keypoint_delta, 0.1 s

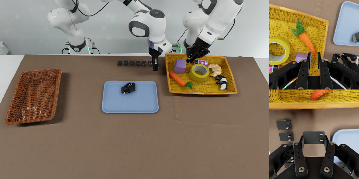R 142 793 744, 9 100 -2, -2 -2 -100, 50. L 309 664 672, -26 97 -3, -95 -26 -18, 18. Camera 868, 2 81 58, 100 -2 0

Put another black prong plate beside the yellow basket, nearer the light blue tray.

R524533501486500463491502543 L511500473522508502515500501
